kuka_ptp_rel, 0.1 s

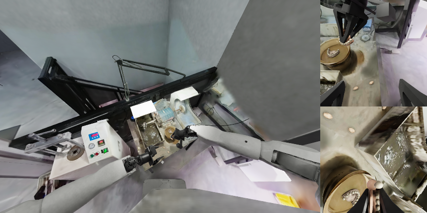R joints -43 -47 86 95 47 21 24, 457 -48 159, 10 61 -79, 16 77 62, 13. L joints -1 57 -56 -114 26 0 7, 324 57 214, 40 -81 -42, -90 -44 -1, 67. Torso joints -108. Base. Camera 159 59 935, 63 -1 -78, 0 -100 1

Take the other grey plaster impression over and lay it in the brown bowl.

R: PTP_REL {A1 -0.19, A2 1.12, A3 -0.31, A4 -0.43, A5 -1.74, A6 -2.80, A7 3.98}
R: GRIP(0.0)
L: GRIP(68.5)
